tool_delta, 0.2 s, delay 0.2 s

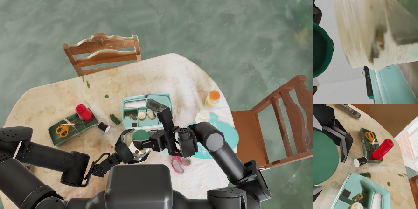R -58 1013 223, -77 61 20, 60 57 57, 84. L -51 1024 224, 79 9 61, -59 -18 79, 101. Camera 1171, 0 94 34, 100 0 0

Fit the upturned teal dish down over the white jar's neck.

R500499500500500500490 L500500495500500500505
